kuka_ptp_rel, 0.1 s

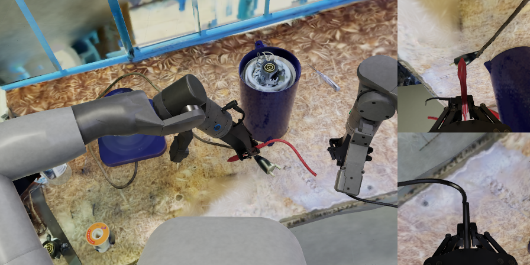R joints 119 43 -129 -91 6 -36 65, 441 -224 55, 3 1 -100, 23 97 2, 11. L joints -113 33 108 -98 92 -48 22, 433 -24 117, 15 -50 -85, 97 25 3, 10. Camera -4 -9 845, 54 13 -83, 9 -99 -9

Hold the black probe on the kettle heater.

R: PTP_REL {A1 0.46, A2 1.16, A3 0.00, A4 -1.39, A5 0.09, A6 0.34, A7 -0.14}
R: GRIP(0.0)
L: GRIP(0.0)
